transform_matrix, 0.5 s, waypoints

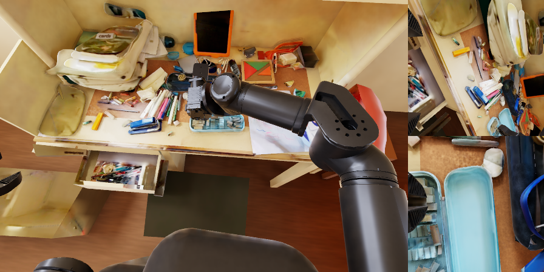R 525 57 51, 26 0 -97, 0 -100 0, 11. L 262 539 201, 69 -43 -59, -50 -86 4, 94. Camera 148 19 714, 41 3 -91, 7 -100 0
right matrix: 0.967 0.004 0.256 0.525 0.003 -1.000 0.002 0.057 0.256 -0.001 -0.967 0.051; gripper: 0.011
left matrix: 0.525 -0.500 0.688 0.262 -0.262 -0.865 -0.428 0.539 0.809 0.045 -0.586 0.201; gripper: 0.094

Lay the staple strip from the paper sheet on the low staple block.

right matrix: 0.968 0.004 0.252 0.527 0.004 -1.000 0.000 0.058 0.252 0.001 -0.968 0.052; gripper: 0.006
